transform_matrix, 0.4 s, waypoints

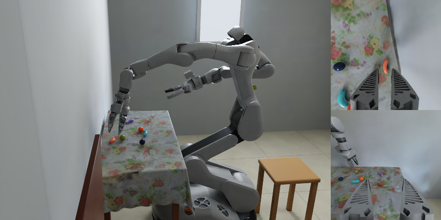R 358 -258 172, 93 0 -36, 1 -100 1, 119. L 693 75 67, 25 0 -97, 95 -18 25, 47. Camera 573 1787 811, -9 -93 -34, -100 10 0
right matrix: 0.355 0.010 0.935 0.358 0.016 -1.000 0.004 -0.258 0.935 0.014 -0.356 0.172; gripper: 0.119
left matrix: 0.174 0.952 0.252 0.693 0.984 -0.179 -0.001 0.075 0.044 0.248 -0.968 0.067; gripper: 0.047

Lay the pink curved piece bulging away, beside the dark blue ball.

left matrix: 0.180 0.952 0.249 0.692 0.983 -0.186 0.003 0.076 0.049 0.244 -0.969 0.065; gripper: 0.048
